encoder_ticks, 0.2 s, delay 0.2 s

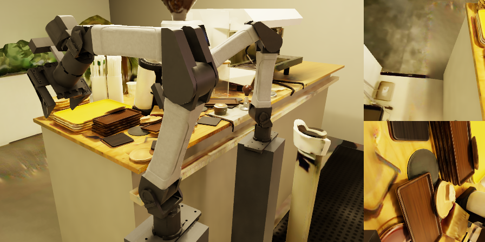R joints 43 88 55 -22 32 -38, 324 -158 103, 71 -6 -70, 66 -30 69, 38. L joints 1 72 72 -40 1 1, 341 311 233, 77 0 -64, 0 -100 0, 74. Camera -338 736 481, 53 -77 -36, -82 -57 0
2535,3055,2677,1796,2410,1613,38,2061,2864,2868,1592,2058,2056,74

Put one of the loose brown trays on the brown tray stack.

2565,3098,2659,1814,2446,1567,40,2061,2864,2868,1592,2058,2056,74
